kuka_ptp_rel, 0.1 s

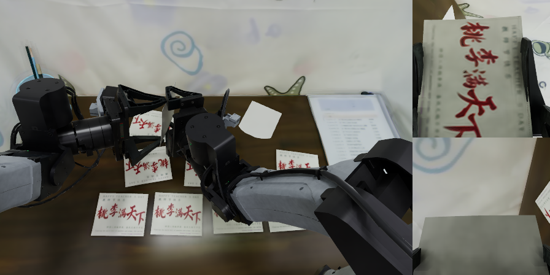R joints 35 97 32 51 12 105, 383 -3 136, 90 38 -23, -29 10 -95, 89. L joints -10 93 39 29 59 -80, 339 24 157, 30 -93 -22, 27 -14 95, 98. Camera 62 -15 580, 48 -11 -87, -11 -99 6

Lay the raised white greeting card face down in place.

R: PTP_REL {A1 -0.30, A2 -1.11, A3 0.20, A4 -2.66, A5 -0.08, A6 -0.97}
R: GRIP(86.2)
L: PTP_REL {A1 0.85, A2 -1.08, A3 -1.10, A4 0.07, A5 -0.11, A6 -0.10}
L: GRIP(98.2)
